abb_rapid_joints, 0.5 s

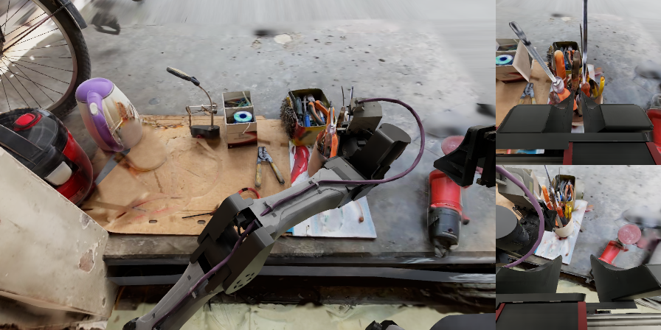R joints -44 80 88 -59 -48 -40, 305 -372 295, 83 24 -51, 26 -97 -3, 59. L joints -56 140 126 -7 -52 -21, 464 -228 181, 97 -3 -23, -2 -100 7, 14. Camera -8 3 700, 59 3 -80, 1 -100 -2
T_ROB_R: MoveAbsJ [-44.4,79.9,88.2,-58.6,-48.2,-40.0], vmax, fine, tool0;
T_ROB_R: g_MoveTo 59.1;
T_ROB_L: MoveAbsJ [-55.8,140.3,126.4,-7.2,-51.9,-21.2], vmax, fine, tool0;
T_ROB_L: g_MoveTo 14.0;

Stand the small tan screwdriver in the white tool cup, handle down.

T_ROB_R: g_MoveTo 60.1;
T_ROB_L: MoveAbsJ [-56.9,138.5,129.6,-13.7,-52.0,-22.3], vmax, fine, tool0;
